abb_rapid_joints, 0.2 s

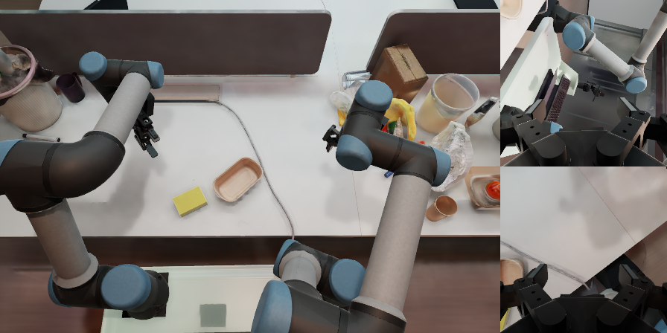R joints -204 -116 113 -85 -90 18, 326 -308 297, -2 1 -100, -67 -74 1, 85. L joints -185 -64 83 -30 -131 68, 389 244 274, -80 -59 -14, 4 -28 96, 85. Camera -135 -28 1206, 44 -1 -90, -3 -100 0
T_ROB_R: MoveAbsJ [-204.0,-116.2,112.7,-85.2,-90.1,18.1], vmax, fine, tool0;
T_ROB_R: g_MoveTo 84.9;
T_ROB_L: MoveAbsJ [-185.3,-63.8,83.2,-30.0,-131.2,68.3], vmax, fine, tool0;
T_ROB_L: g_MoveTo 85.0;

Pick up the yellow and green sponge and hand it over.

T_ROB_L: MoveAbsJ [-182.8,-56.8,79.8,-22.4,-136.9,75.4], vmax, fine, tool0;
